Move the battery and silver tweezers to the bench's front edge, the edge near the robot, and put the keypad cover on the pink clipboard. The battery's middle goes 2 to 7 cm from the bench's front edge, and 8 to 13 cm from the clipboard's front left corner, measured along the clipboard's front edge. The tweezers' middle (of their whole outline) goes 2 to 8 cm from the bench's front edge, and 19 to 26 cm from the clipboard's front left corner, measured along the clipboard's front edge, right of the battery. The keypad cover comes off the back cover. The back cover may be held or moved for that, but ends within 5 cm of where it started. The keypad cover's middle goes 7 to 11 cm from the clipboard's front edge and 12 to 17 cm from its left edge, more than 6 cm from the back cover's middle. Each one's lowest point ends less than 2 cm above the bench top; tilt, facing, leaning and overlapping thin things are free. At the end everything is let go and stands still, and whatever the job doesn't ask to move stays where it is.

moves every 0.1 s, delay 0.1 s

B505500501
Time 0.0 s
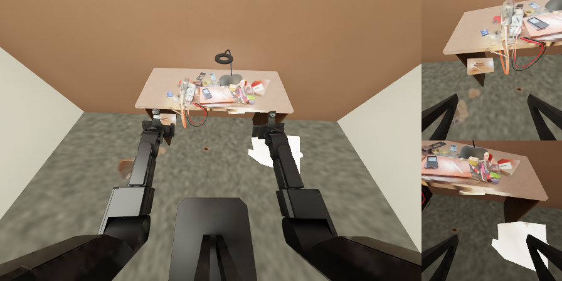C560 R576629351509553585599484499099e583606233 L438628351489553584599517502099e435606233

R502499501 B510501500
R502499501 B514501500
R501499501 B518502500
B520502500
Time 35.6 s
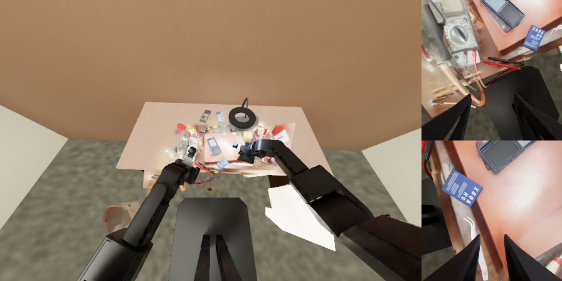C561 R541663315462592514533499594035e599597248 L479643291518591538590500457060e429605205

R467501510500518503505
R464501509499517503507
R463502508498517502505
R476503501498511502500
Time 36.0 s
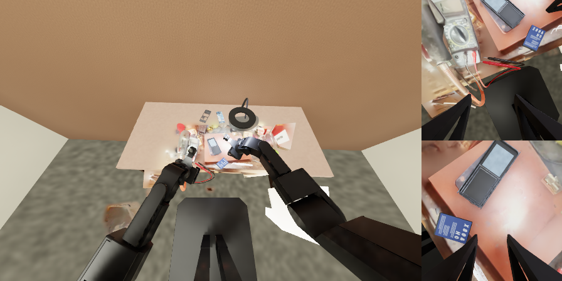C561 R529662324466591525557498582043e586603247 L479643291518591538590500457060e429605205

R480504500498511502506
R484505504498516500506
R477503503497519501508
R470502499497518502505
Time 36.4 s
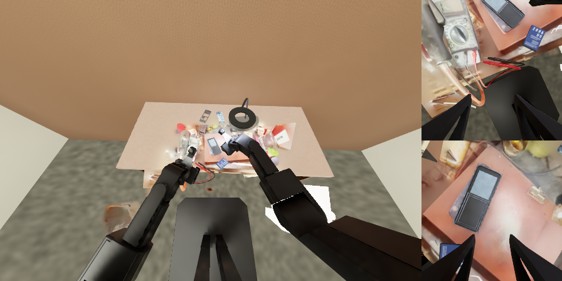C561 R522660330472590533573497569050e575606247 L479643291518591538590500457060e429605205

R477502498497517502507
R483502497497516501505
R490505495497510501500
R489509494497507502500e491501500
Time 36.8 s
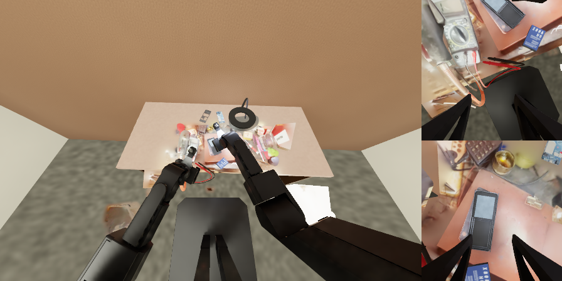C561 R513656334479590539586498551057e562608246 L479643291518591538590500457060e429605205

R494513496496508500500e495499503
R491513497497505499500
R490508500498504500500
R491505502
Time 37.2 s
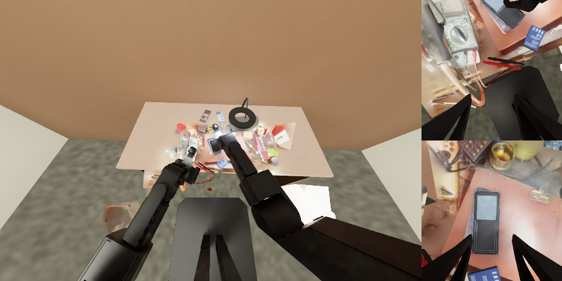C561 R512660333482591538591500542057e559608247 L479643291518591538590500457060e429605205

R494506503e503497510
R498509502e507497511
R499510501500498498500
R507510501
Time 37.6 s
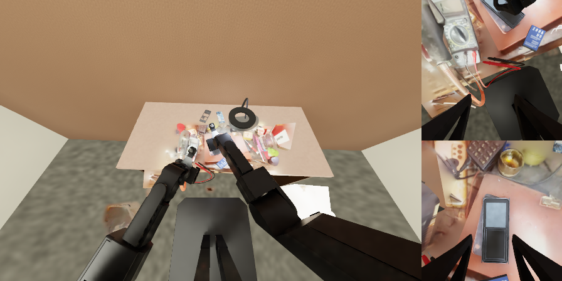C561 R507660335481590539591502540057e557607250 L479643291518591538590500457060e429605205

R508509498
R507506498
R506504499
R506504499
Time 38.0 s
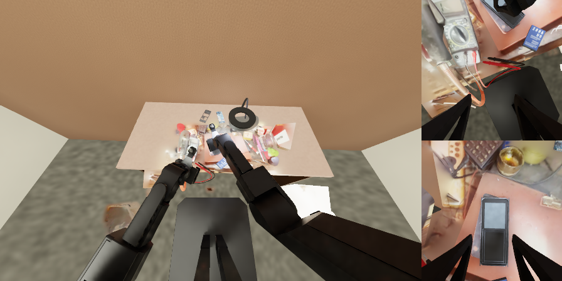C561 R507662335481590539591502540057e558607250 L479643291518591538590500457060e429605205

R506504499
R505504499
R502502500
hold
hold
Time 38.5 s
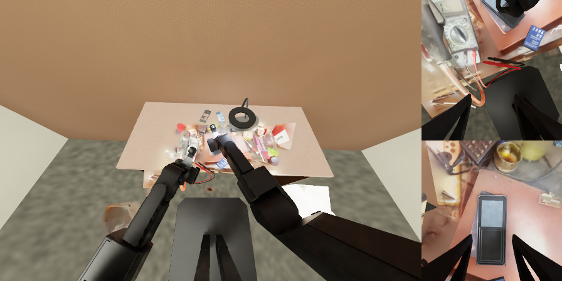C561 R509663335482591538591501540057e558607251 L479643291518591538590500457060e429605205

hold
R499505502
R498509503500501500500
R498509502
R495507500
R495506501499501501500e502497508
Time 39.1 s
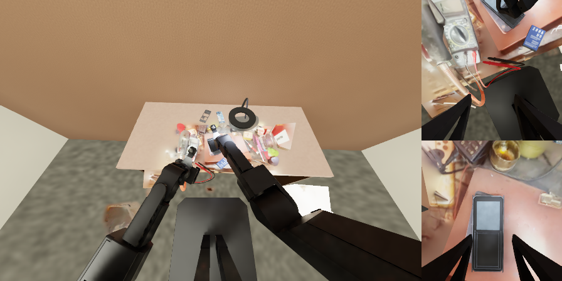C561 R510666336484591539592500540057e558607252 L479643291518591538590500457060e429605205

R494507501e501497509
R495504501
R501507500
R500508499
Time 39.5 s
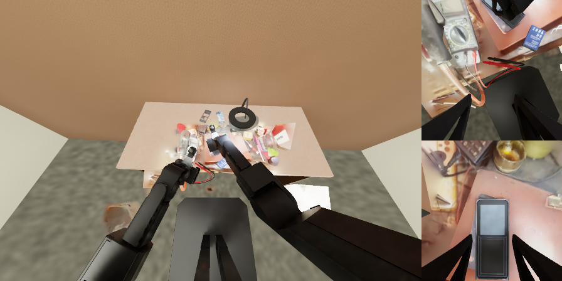C561 R508667337482591538592502539057e558606255 L479643291518591538590500457060e429605205

R500506499
hold
R498499500
R498499500
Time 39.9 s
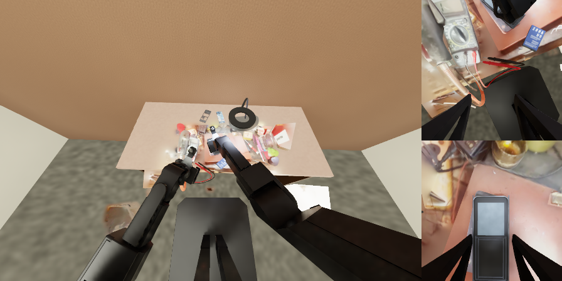C561 R508669336483591538592501539057e558606255 L479643291518591538590500457060e429605205

R498499500
R498499500
hold
R499499500500501500495
R500499500500501500495
R499499500500500500490
R499500499500500500490
R499500499500500500490
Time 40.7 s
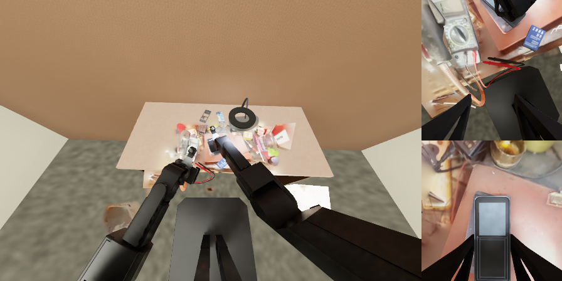C561 R509669336483591538592501538049e558606255 L479643291518591538590500457060e429605205

R499500499500500500490
R499501499500500500495
R499501499500500500495
R500496499500500500495
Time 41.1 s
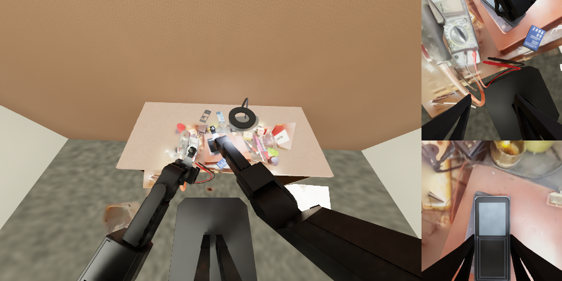C561 R509669336484591538592501538049e558606255 L479643291518591538590500457060e429605205

R501491499500500500505
R514488500
R528488500
R541496498
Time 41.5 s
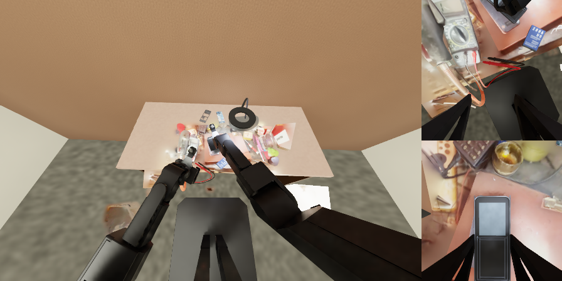C561 R509664338483591539592501540049e560606255 L479643291518591538590500457060e429605205

R545504494e534501490
R536506492e528500491
R525504494
R514508493
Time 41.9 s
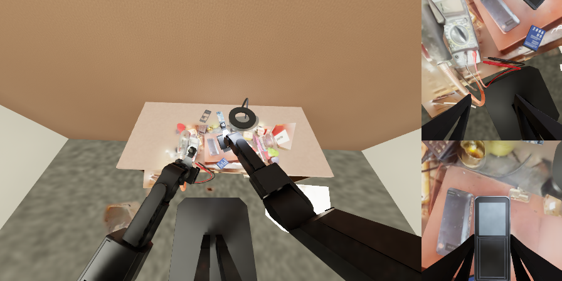C561 R523663339484590540593500538049e569605253 L479643291518591538590500457060e429605205

R512512492
R515515491
R516516491498502499500
R515517490497502499500
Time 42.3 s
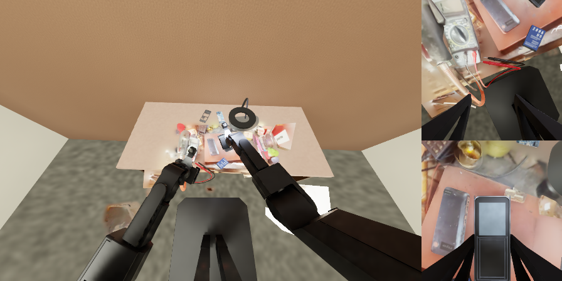C561 R525664339483590541592500539049e572605253 L479643291518591538590500457060e429605205

R512515490497501500500
R512515491497501500500
R511517491497501499500
R510518492497501499500
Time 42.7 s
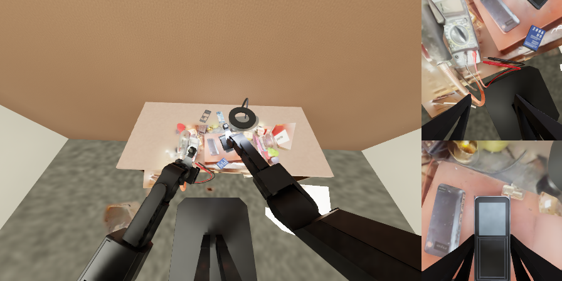C561 R526666339483590540592500539049e572605253 L479643291518591538590500457060e429605205

R508515492
R507510494
R506507495
R506506496
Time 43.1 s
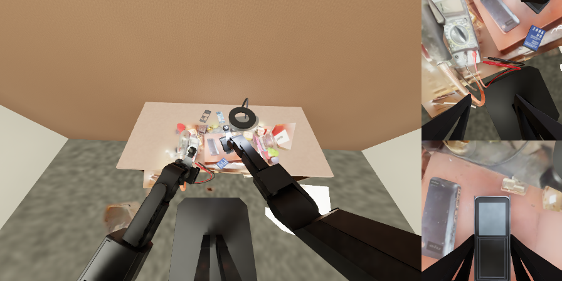C561 R527669338483590539592500539049e572605253 L479643291518591538590500457060e429605205

R506506495
R506506495
R505506496
R505505496
R503504496
R501502497
R500501498
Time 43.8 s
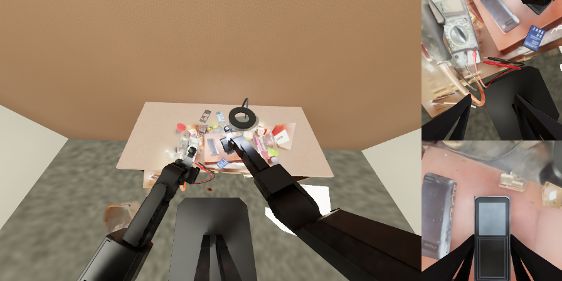C561 R528670337484591539592500538049e573605252 L479643291518591538590500457060e429605205

hold
hold
hold
R500500501501501500518
R500500500501500500518
